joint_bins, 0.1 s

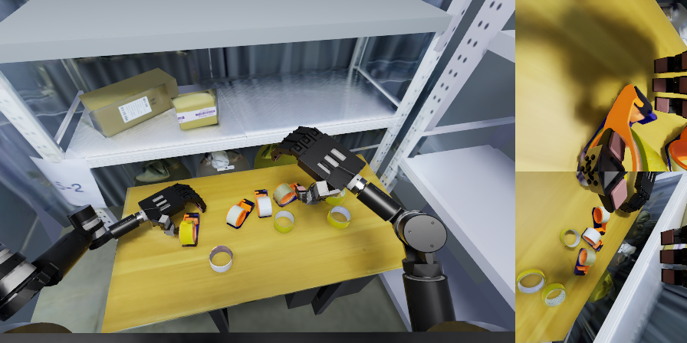R joints 115 -94 -96 -98 -116 -42 116, 583 -129 372, -1 91 -42, 100 -1 -5, 95, tips -33 88 164, 16 190 211, 12 214 185, 12 233 155. L joints 35 78 142 5 18 59 125, 631 280 40, -25 -87 -42, -92 9 37, 91, tips -29 -95 159, 8 -192 195, 0 -216 171, -1 -232 139. Torso joints 25. Base. Camera 113 -3 932, 67 -1 -75, 0 -100 1

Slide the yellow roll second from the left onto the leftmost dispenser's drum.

128 128 128 128 128 128 128 207 128 128 128 128 128 128 128 128 128 128 128 128 131 125 126 137 130 123 126 208 128 128 129 134 123 131 135 123 131 135 122 131 128 128 128 128
